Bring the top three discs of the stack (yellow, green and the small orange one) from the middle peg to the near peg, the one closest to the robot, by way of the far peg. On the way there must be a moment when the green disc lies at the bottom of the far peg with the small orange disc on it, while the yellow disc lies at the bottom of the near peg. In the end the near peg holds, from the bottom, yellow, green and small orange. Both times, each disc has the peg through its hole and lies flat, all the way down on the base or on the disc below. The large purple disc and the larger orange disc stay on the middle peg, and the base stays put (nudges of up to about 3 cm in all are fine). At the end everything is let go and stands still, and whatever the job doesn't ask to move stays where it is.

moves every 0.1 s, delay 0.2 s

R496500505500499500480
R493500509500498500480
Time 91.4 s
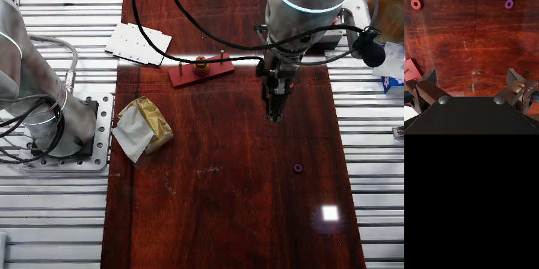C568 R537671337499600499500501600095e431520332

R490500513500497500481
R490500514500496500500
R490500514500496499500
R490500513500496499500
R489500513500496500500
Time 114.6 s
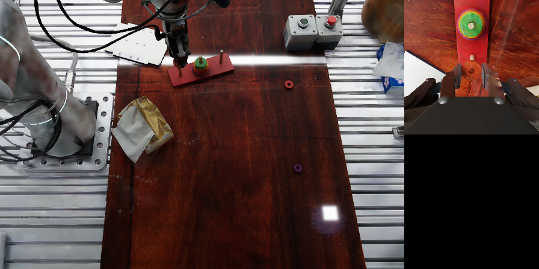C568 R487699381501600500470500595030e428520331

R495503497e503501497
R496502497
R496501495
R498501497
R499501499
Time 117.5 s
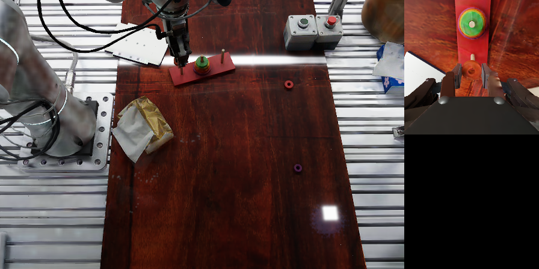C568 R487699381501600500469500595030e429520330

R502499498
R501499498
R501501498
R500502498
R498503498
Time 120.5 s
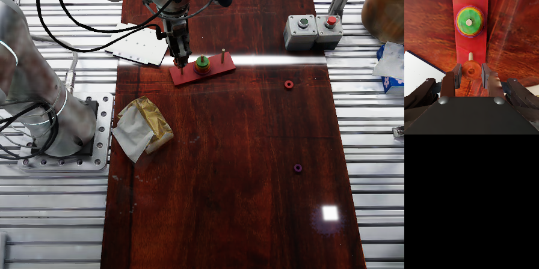C568 R487699380500600500470500595030e429520330

R502501501
hold
hold
hold
hold
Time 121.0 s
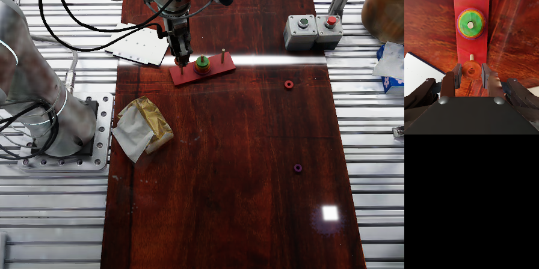C568 R488699381500600500470500595030e429520330

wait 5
R500500500
R500501500
hold
R499502500
hold
hold
R499501499
R500502500
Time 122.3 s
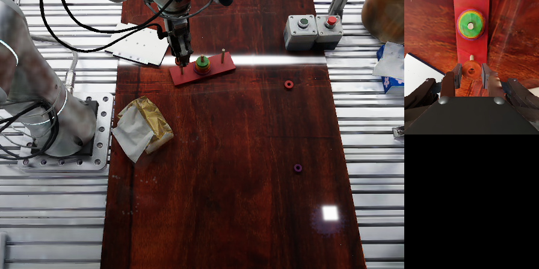C568 R488699381501600500470500595030e430520330

R500502500
R499502500
R499502499
hold
hold
hold
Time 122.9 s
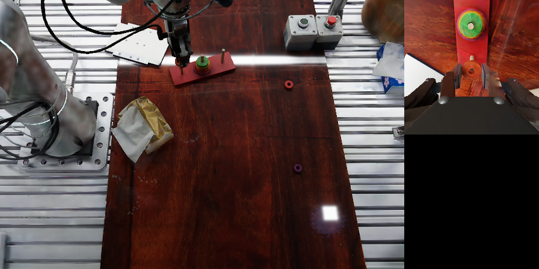C568 R488700381501600500470500595030e431521330

hold
R500506500
R499511500
R497510497
R496510495
R499510498
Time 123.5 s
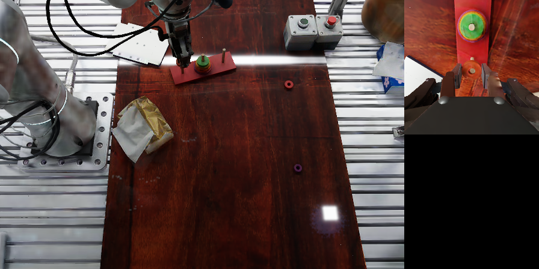C568 R489701382502600501469500595030e434521330

R498510498
R498510497
R499509498
R499509497
R499508497
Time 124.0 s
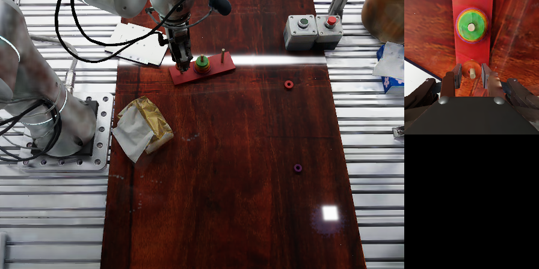C568 R488706382501600500469500595030e440522332

R499507497
R499506497
R499506498
R499505498
R500505498e508503497
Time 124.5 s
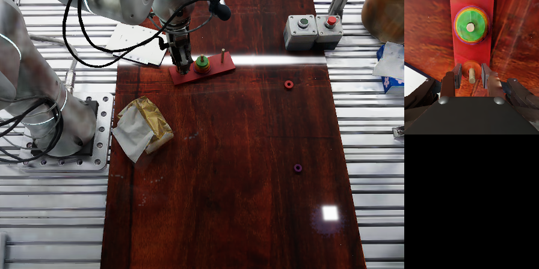C568 R488709381501600500470500595030e444524334

R500504498e507503496
R500504498
R500503500
R500503499
R500503499
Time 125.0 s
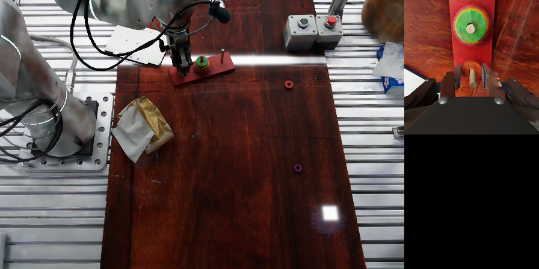C568 R488711381501600500470500595030e447525334

R500503499
R500503499
R500503499
R500503499
R500503499e506503495
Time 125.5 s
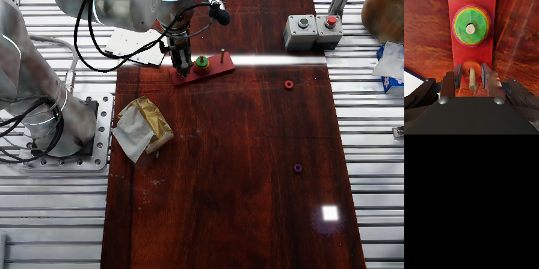C568 R488712381501600500470500595030e449525335

R500503499e507503494
R501503498
R501502500
R502501500500500500515
R501500500500500500515
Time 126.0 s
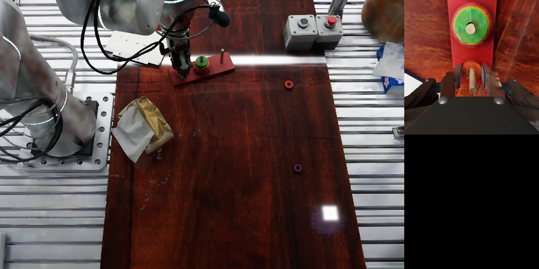C568 R487714381501600500469500595030e451526334

R501500500500500500515
R501500500500500500507
hold
hold
hold
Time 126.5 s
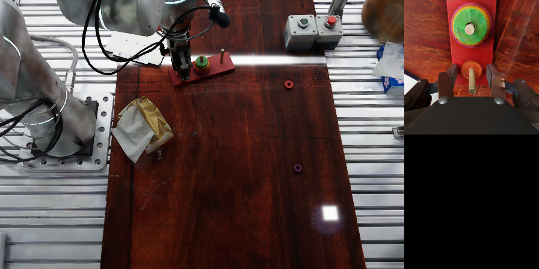C568 R488714381500600500470500595044e451526333

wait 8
R500484500
R500468500
R505468513
R510477519502498497500
R512490512
R515495508
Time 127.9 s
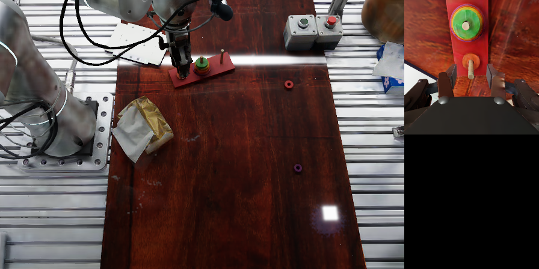C568 R488706380499600499470500596044e442523329

R516498507
R515500506
R511500504
R510500503
R510500503
